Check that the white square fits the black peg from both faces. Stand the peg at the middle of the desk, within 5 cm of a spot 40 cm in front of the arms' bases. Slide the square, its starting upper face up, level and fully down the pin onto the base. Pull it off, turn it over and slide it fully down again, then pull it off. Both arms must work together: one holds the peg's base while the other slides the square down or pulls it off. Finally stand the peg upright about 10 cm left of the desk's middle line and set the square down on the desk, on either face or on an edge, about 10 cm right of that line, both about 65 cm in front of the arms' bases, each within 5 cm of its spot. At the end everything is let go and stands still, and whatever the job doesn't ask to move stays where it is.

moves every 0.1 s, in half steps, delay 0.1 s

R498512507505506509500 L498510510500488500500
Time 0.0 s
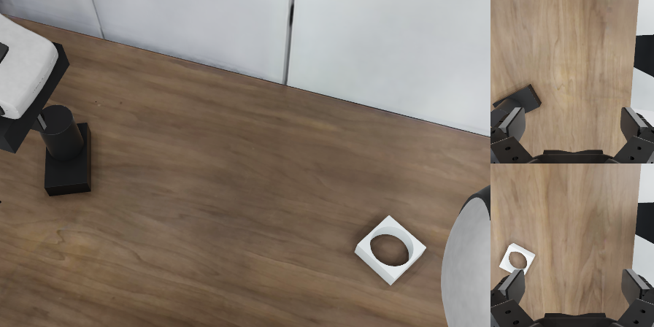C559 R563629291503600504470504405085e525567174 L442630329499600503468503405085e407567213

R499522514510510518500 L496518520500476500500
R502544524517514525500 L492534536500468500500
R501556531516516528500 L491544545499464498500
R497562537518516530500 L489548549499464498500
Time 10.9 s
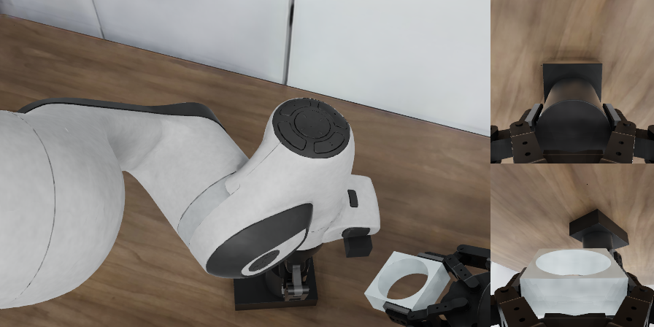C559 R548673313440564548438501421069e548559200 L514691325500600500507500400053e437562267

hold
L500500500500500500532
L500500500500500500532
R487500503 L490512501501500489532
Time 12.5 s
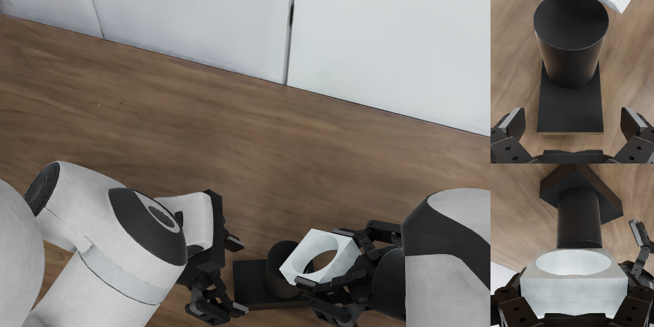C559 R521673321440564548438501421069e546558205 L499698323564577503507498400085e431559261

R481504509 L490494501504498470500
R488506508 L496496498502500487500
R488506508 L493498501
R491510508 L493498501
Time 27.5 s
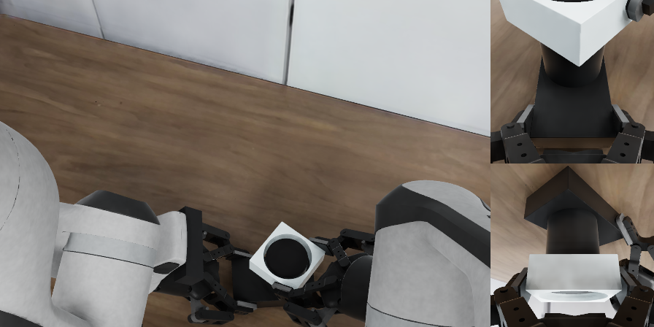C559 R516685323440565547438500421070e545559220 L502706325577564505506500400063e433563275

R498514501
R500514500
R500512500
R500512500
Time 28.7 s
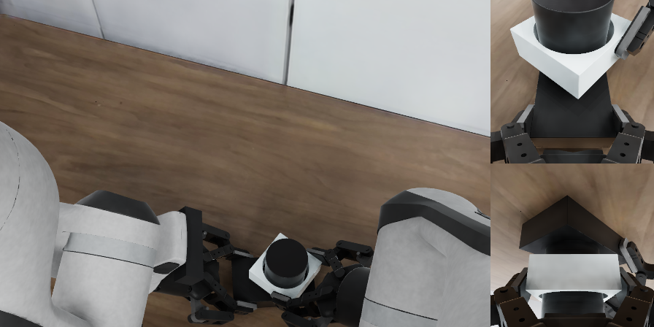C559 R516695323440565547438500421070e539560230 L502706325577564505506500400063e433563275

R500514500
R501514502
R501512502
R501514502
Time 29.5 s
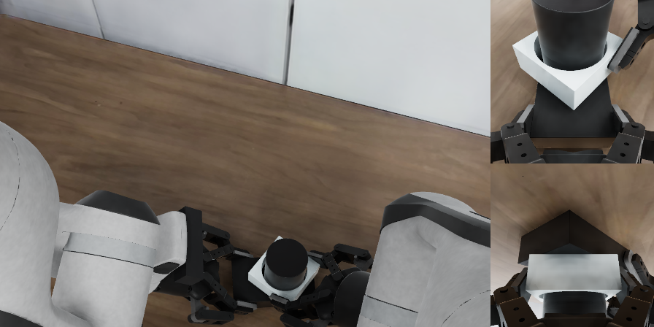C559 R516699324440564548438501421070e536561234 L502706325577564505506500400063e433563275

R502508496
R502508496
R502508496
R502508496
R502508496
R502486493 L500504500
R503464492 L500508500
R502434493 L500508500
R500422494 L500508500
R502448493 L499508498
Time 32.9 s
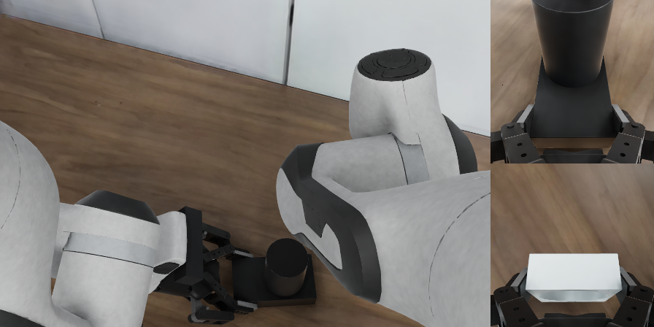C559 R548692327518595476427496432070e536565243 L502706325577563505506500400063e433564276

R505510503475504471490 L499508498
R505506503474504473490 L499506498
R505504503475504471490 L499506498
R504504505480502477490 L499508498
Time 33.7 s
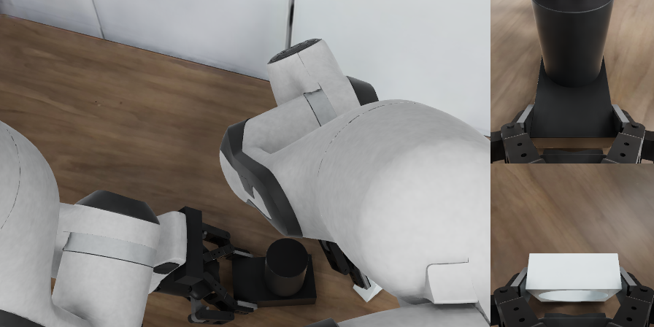C559 R549696326541576450424499435070e528577262 L502706325577563505506500400063e433564276

R503502500 L499508498
R503502500502500499516 L499508498
R503502500502500499516 L499506498
R504502502511500506516 L499508498
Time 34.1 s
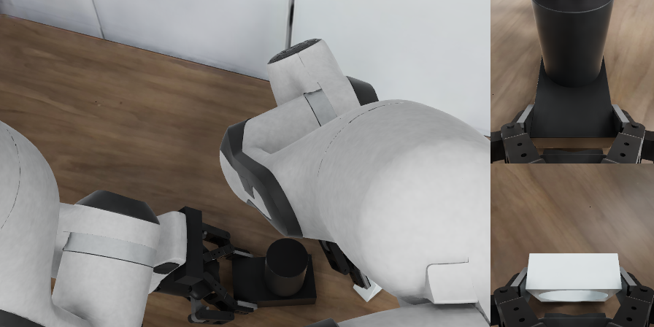C559 R549697326541576450424499435072e529576262 L502706325577563505506500400063e433564276

R503500503520500514511 L499508498
R503494497528500523500 L499506498
R500496494529500525500 L499506498
R499502496531500526500 L499508498
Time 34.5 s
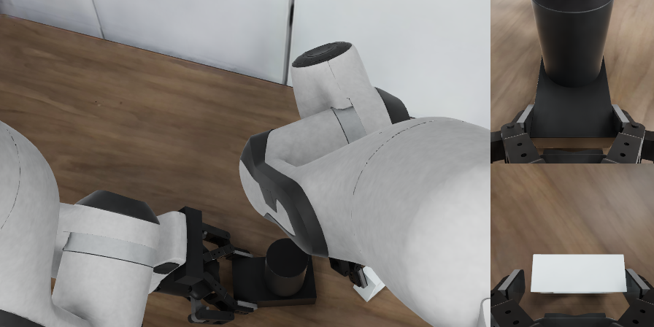C559 R549697327532587463424500435085e532571255 L502706325577563505506500400063e433564276

R499504496531498526500 L499508498
R500500497531498526500 L499506498
R500498494529500525500 L499506498
R497498497529500525500 L499508498
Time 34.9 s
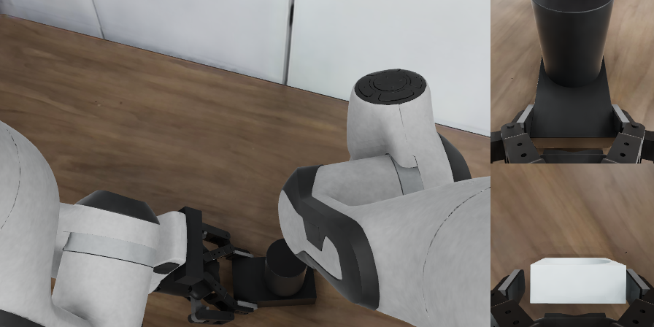C559 R549698327514598484424501435085e537564243 L502706325577563505506500400063e433564276

R499498498531500526500 L499508498
R497498497531500526500 L499506498
R500498497531500526500 L499506498
R496498498531498526500 L499508498
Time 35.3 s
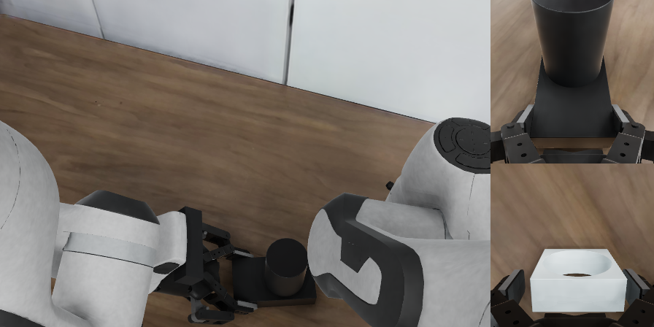C559 R549698327498600503424501436085e539562235 L502706325577563505506500400063e433564276

R496498501532498528500 L499508498
R496498501532500528500 L499506498
R495496504532500528500 L499506498
R495494504535498528500 L499508498
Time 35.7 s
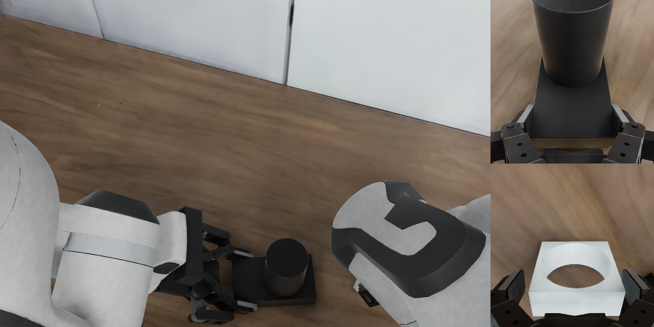C559 R549698327478594527423500436085e540561232 L502706325577563505506500400063e433564276

R495494504535498528500 L499508498
R497494505533500527500 L499506498
R498494507528500523500 L499508498
R497498505513498512500 L499508498
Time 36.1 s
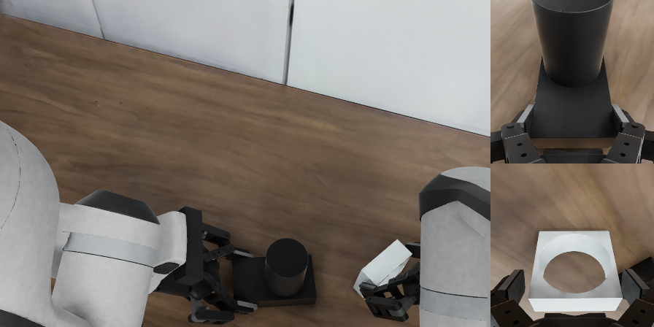C559 R549697327462580546423500436085e541561232 L502706325577563505506500400063e433564276

R497498505 L499506498
R495496507 L499506498
R497496505 L499508498
L499508498
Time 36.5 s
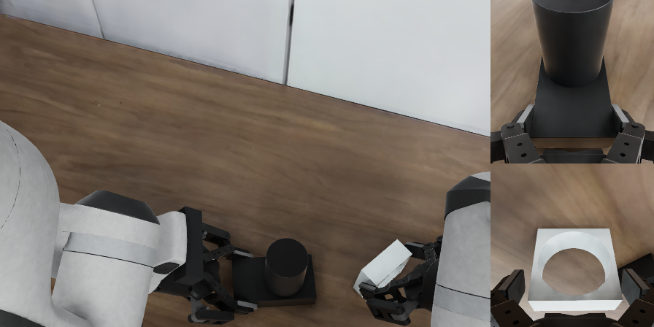C559 R548697327459577549424500435085e542561233 L502706325577563505506500400063e433564276

L499506498
L499506498
L499508498
L499508498
R500500500500500500460 L499506498
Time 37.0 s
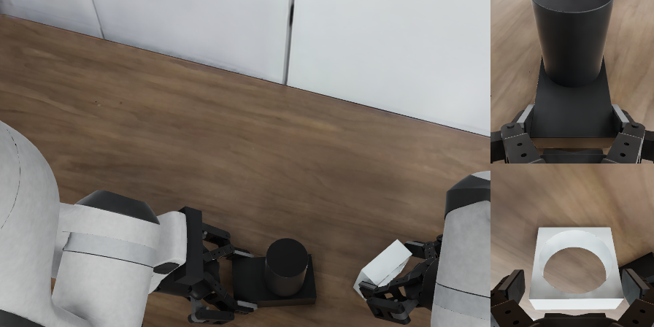C559 R548697328459577549424500435085e542561233 L502706325577563505506500400063e433564276

R500500500500500500460 L499506498
R500500500500500500460 L499508498
R500500500500500500460 L499508498
R500484500500500500460 L499506498
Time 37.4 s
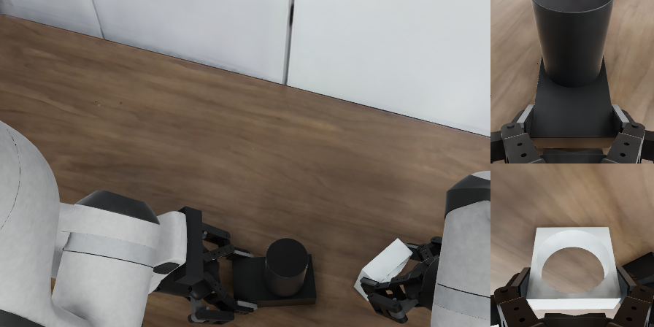C559 R548697328459577549424500435070e542561232 L502706325577563505506500400063e433564276

R500470500499502498460 L499506498
R500442497487508498460 L499508498
R499428493475512495490 L499508498
R497418497468514493490 L499508498
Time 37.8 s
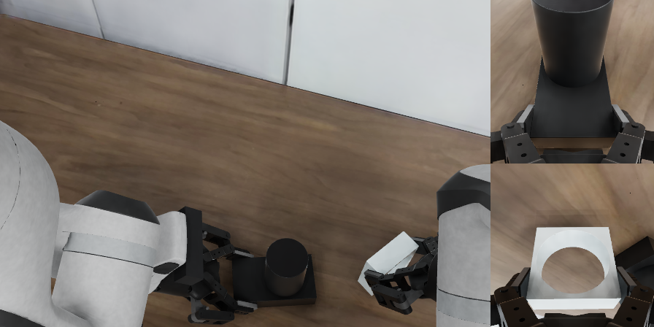C559 R549689328461580546421497438070e541559225 L502706325577563505506500400063e433564276

R500420497467516492490 L499506498
R502434493464518492490 L499506498
R502434496462518493490 L499508498
R482460500462518493490 L499508498
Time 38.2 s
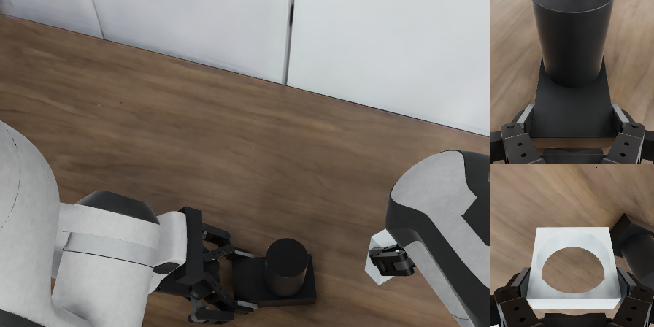C559 R548674327469590530414488450070e539558214 L502706325577563505506500400063e433564276

R466488500465516493490 L499506498
R443508504467516492490 L499506498
R439504505467516492490 L499508498
R438496508468516493490 L499508498
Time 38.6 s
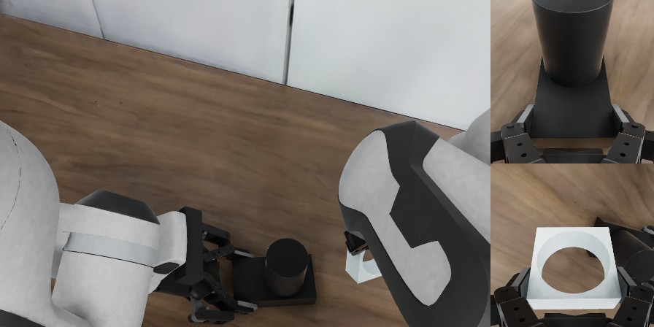C559 R540672327477597509408481466070e537558217 L502706325577563505506500400063e433564276

R438496508468516496490 L499508498
R443500507466516495490 L499506498
R447500509466514495490 L499506498
R454500508468514493490 L499508498
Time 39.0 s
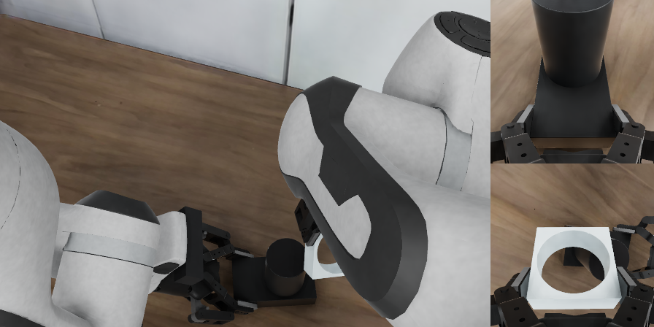C559 R527671327480597488404478482070e536559226 L502706325577563505506500400063e433564276

R460502506469516495490 L499508498
R467504505468516493490 L499506498
R473504505466516495490 L499506498
R478506505466514495490 L499508498
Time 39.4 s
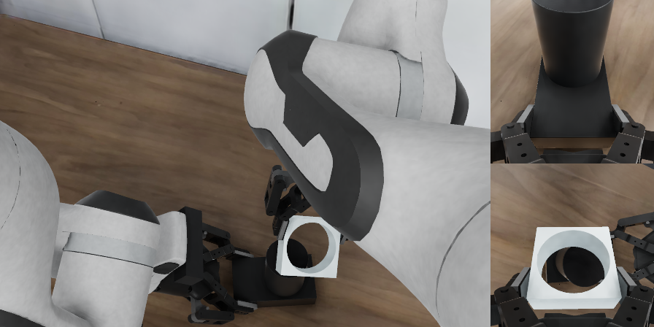C559 R519672327482593467402481500070e537563239 L502706325577563505506500400063e433564276

R481506506468514496490 L499508498
R484506503468516496490 L499506498
R485506505468516496490 L499506498
R487506503468516496490 L499508498
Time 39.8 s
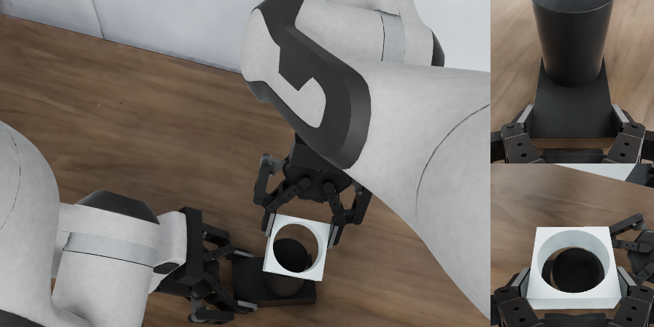C559 R516674327481583448402487516070e539570253 L502706325577563505506500400063e433564276

R488506505468516496490 L499508498
R491506502468516496490 L499506498
R495506504468516496490 L499506498
R494506505479510497490 L499508498
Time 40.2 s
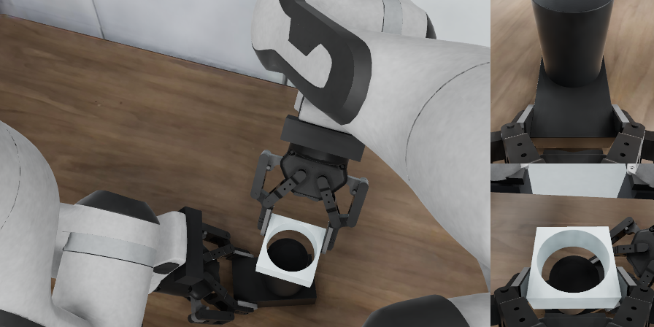C559 R515675327476569432405497530070e540578265 L502706325577563505506500400063e433564276

R494506505490504501490 L499508498
R493500501e484504506 L499506498
R494498500e486502502 L499506498
R496498501 L499508498
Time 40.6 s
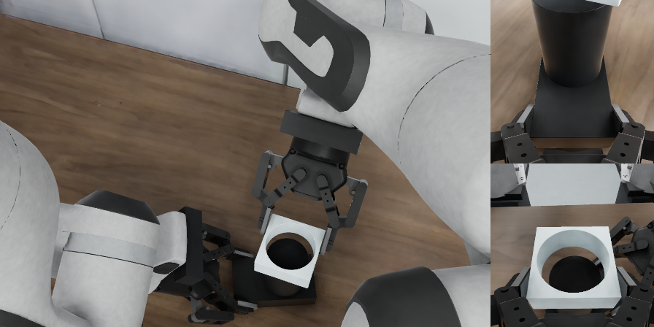C559 R515677328475564428406500533070e540582269 L502706325577563505506500400063e433564276

R494498500 L499508498
L499506498
R497498500 L499506498
R497500500 L499508498
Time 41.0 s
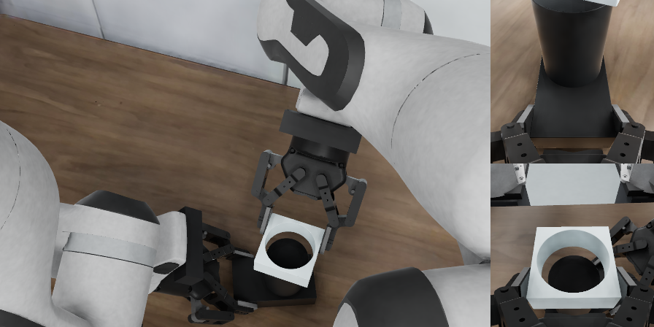C559 R515676328474564428406500533070e539582269 L502706325577563505506500400063e433564276

L499508498
L499506498
R500506500 L499506498
R500512500 L499508498
R500514503 L499508498
R500516503 L499506498
R501514502 L499506498
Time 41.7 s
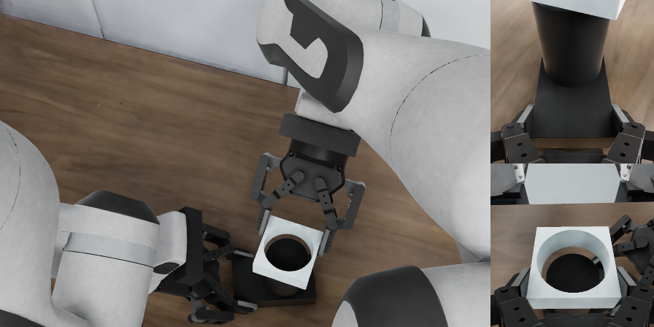C559 R514678328474564427406500533070e539583270 L502706325577563505506500400063e433564276

R501516502e481506506 L499506498
R501518502e478506505 L499508498
R498518501 L499508498
R498516501 L499506498
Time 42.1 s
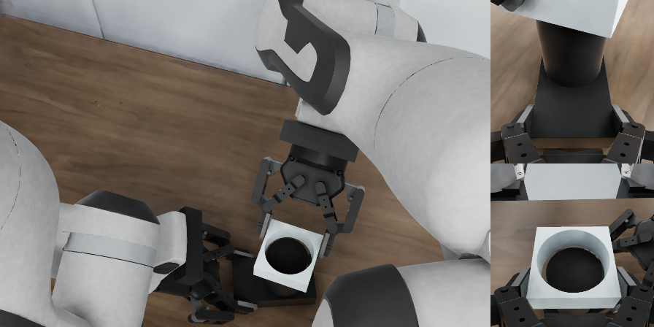C559 R514681328474564427406500533070e536584271 L502706325577563505506500400063e433564276

R503516503 L499506498
R501516502 L499508498
R498516501 L499508498
R498516501e484506506 L499506498
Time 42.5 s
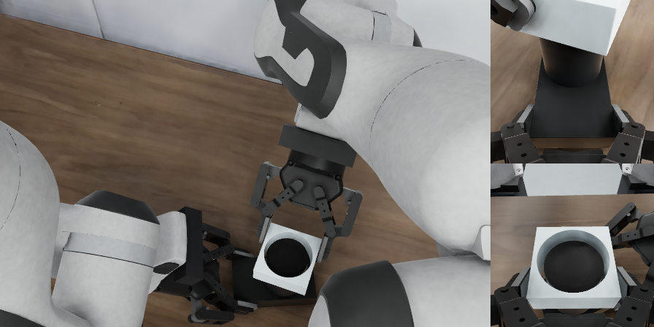C559 R515684328474564427406500533070e536585272 L502706325577563505506500400063e433564276

R500516503e481508506 L499506498
R498518501 L499508498
R498516501 L499506498
R501512502 L499506498
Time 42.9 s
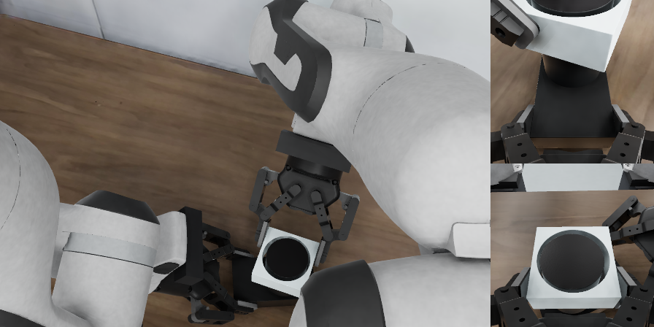C559 R514687328474564427406500533070e534586272 L502706325577563505506500400063e433564276

R501512502 L499508498
R501516502 L499508498
R501518502 L499506498
R501518502e484510506 L499506498
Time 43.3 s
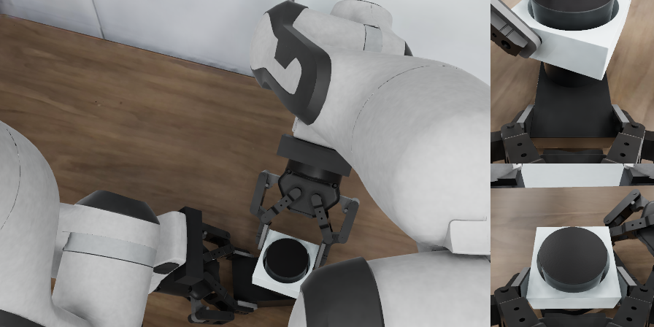C559 R514690328474564427406500533070e533587273 L502706325577563505506500400063e433564276

R501516502e481508506 L499508498
R498516501 L499506498
R498516501 L499506498
R501516502 L499508498
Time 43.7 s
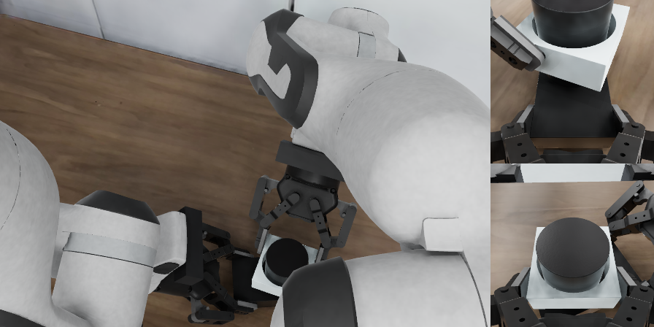C559 R514693328474564427406500533070e531588274 L502706325577563505506500400063e433564276

R501516502 L499508498
R498518501 L499506498
R498518501 L499506498
R500516500 L499506498
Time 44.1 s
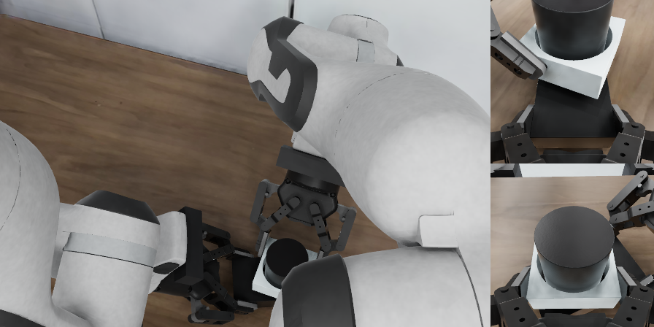C559 R514696328474564427406500533070e531589275 L502706325577563505506500400063e433564276

R501516502 L499506498
R501512502e484508506 L499508498
R500508503e484508503 L499508498
R500508503 L499506498
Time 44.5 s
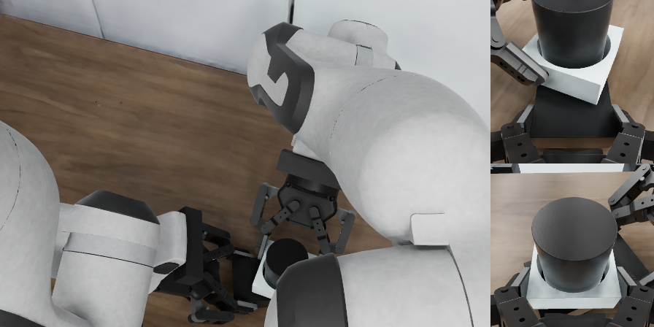C559 R514697328474564428406499534070e530590276 L502706325577563505506500400063e433564276

R500508503 L499506498
R501508502 L499506498
R501508502 L499506498
R501508502 L499506498
R501506502 L499506498
R501506502 L499506498
R503484503 L499506498
R503462503 L499506498
R503434503 L499506498
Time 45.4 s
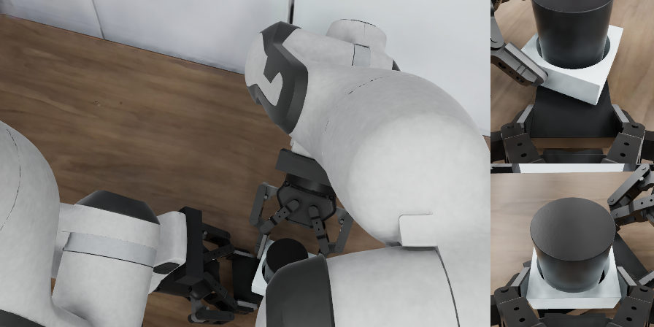C559 R514696328474564428406499533070e529590275 L502706325577563505506500400063e433564276

R503420500 L499506498
R502444499 L499506498
R502450499 L499506498
R502444499 L499506498
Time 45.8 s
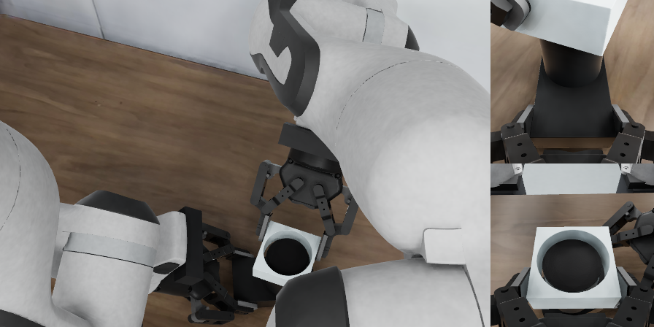C559 R514683328474564428406499533070e530585271 L502706325577563505506500400063e433564276

R502444499 L499506498
R502448499 L499508498
R502458496e489492491 L499506498
R508472506510496499490e487484482 L499506498
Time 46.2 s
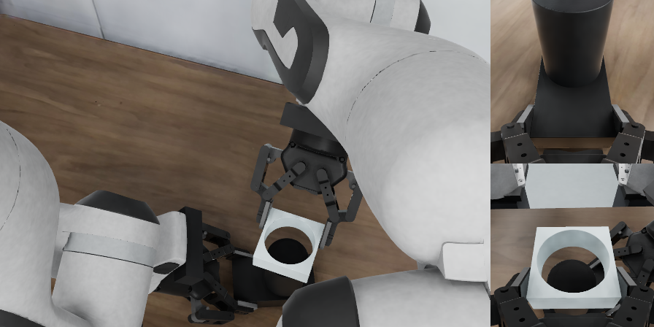C559 R514673328474564428406499533070e531582268 L502706325577563505506500400063e433564276

R510484515523490502490 L499508498
R526500527531488499490 L499500498
R543506537533486501490 L499494498
R552502548535486501490 L497484515
